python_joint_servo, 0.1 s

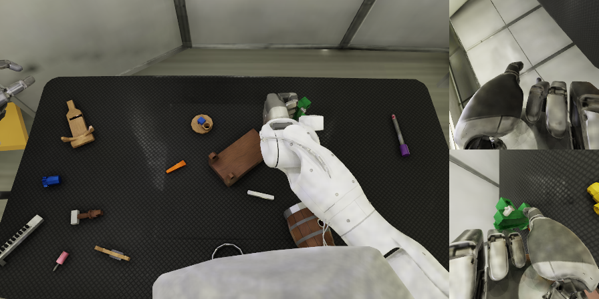R joints 49 -13 40 67 131 30 24, 622 -128 77, 56 -66 -50, -77 -64 -1, 43, tips -44 -72 201, -41 -122 201, -18 -77 99, 1 -78 93, 19 -85 82. L joints 80 -75 0 70 -30 0 1, 585 478 259, 61 -67 -42, 63 73 -26, 51, tips -52 69 199, -52 131 200, -21 74 101, -1 77 95, 18 83 84. Camera 176 52 786, 42 0 -91, 1 -100 0
right.servo_j([0.852, -0.220, 0.702, 1.167, 2.290, 0.516, 0.415])
right.gripper.move(0.043)
right.move_thumb(-0.044, -0.072, 0.201)
right.move_index(-0.041, -0.122, 0.201)
right.move_middle(-0.018, -0.077, 0.099)
right.move_ring(0.001, -0.078, 0.093)
right.move_little(0.019, -0.085, 0.082)
left.servo_j([1.395, -1.310, -0.009, 1.218, -0.521, -0.005, 0.009])
left.gripper.move(0.051)
left.move_thumb(-0.052, 0.069, 0.199)
left.move_index(-0.052, 0.131, 0.200)
left.move_middle(-0.021, 0.074, 0.101)
left.move_ring(-0.001, 0.077, 0.095)
left.move_little(0.018, 0.083, 0.084)

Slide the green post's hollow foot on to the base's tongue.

right.servo_j([0.847, -0.217, 0.698, 1.178, 2.289, 0.523, 0.424])
right.gripper.move(0.000)
right.move_thumb(-0.044, -0.071, 0.201)
right.move_index(-0.041, -0.123, 0.201)
left.gripper.move(0.050)
left.move_thumb(-0.052, 0.068, 0.199)
